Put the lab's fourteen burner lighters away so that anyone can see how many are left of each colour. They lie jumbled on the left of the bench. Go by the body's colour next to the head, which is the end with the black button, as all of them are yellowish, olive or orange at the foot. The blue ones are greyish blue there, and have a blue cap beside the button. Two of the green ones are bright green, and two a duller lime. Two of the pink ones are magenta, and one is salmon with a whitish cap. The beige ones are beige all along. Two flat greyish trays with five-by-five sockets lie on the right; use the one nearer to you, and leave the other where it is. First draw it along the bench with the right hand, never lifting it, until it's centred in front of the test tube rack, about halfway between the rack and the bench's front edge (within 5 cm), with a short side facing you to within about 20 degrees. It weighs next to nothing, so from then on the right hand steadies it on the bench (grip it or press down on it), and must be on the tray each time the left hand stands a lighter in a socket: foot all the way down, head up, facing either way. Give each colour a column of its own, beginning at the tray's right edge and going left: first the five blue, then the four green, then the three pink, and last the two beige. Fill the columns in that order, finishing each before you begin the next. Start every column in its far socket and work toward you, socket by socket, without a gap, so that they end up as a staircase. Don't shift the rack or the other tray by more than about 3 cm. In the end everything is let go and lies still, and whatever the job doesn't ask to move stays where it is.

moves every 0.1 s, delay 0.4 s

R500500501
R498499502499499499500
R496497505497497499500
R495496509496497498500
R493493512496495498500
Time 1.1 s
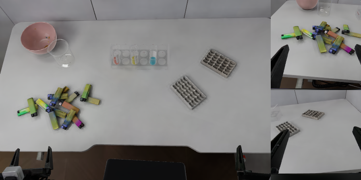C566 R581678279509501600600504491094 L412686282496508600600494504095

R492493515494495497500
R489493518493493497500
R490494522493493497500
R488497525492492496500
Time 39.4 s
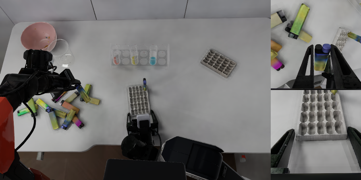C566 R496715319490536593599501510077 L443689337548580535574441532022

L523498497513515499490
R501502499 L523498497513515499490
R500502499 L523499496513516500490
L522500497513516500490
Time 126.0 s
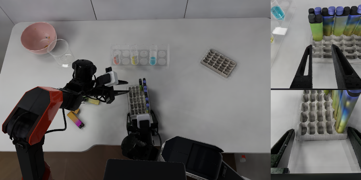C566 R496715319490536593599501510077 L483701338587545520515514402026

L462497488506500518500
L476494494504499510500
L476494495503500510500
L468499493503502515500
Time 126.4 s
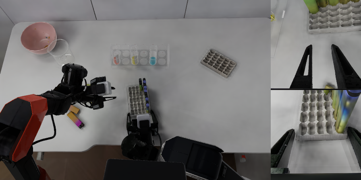C566 R496715319490536593599501510077 L469703332572564525509527404026

L475498496503501510500
L474496497503501510500
L467500494502503515500
L474498496501502511500
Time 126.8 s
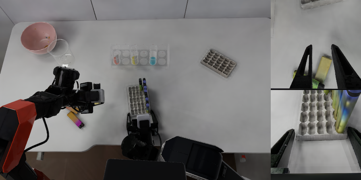C566 R496715319490536593599501510077 L458704329559576526500532405026

L473497498501502510500
L466499497501504514500
L473499498500502511500
L472498499500502511500
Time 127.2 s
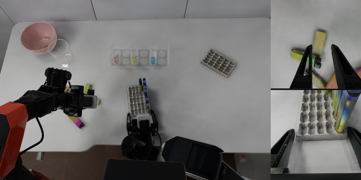C566 R496715319490536593599501510077 L448704327548584525491533406026

L466500498500505514500
L473500498500503510500
L472500499499503511500
L465501498498506515500
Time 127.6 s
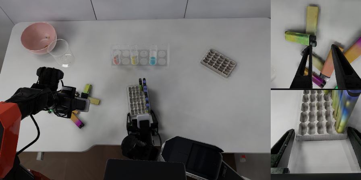C566 R496715319490536593599501510077 L436705325531592523476531408026

L475500500499503510500
L476501500498503510500
L472502499497506513500
L478502500498504509500
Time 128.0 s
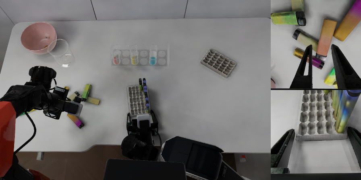C566 R496715319490536593599501510077 L424705324517597520464525410026

L481503500497504509500
L480504500497506511500
L482504500497505510500
L486504500497505509500
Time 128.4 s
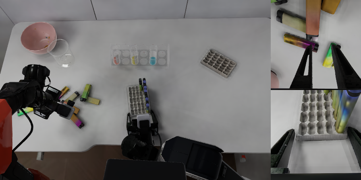C566 R496715319490536593599501510077 L417706324505598518455518412026

L489504500497505509500
L491505500497505508500
L493504500497505507500
L496506500498502504500
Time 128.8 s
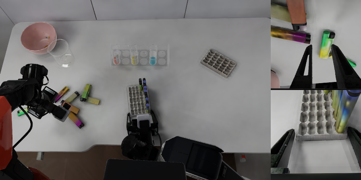C566 R496715319490536593599501510077 L409707324490599514445507417026

L500508501
L501509501
L501506499
L501503499
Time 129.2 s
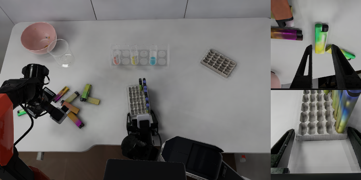C566 R496715319490536593599501510077 L406708324483598512442500419026

hold
hold
hold
hold
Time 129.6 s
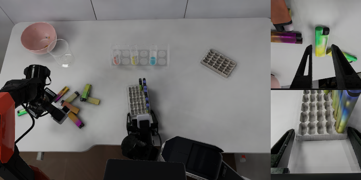C566 R496715319490536593599501510077 L406710324483598512441500419026

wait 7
L500506499
L499512498500501499500
L499515498
L499515499
L500512499
L500510499
L500507499
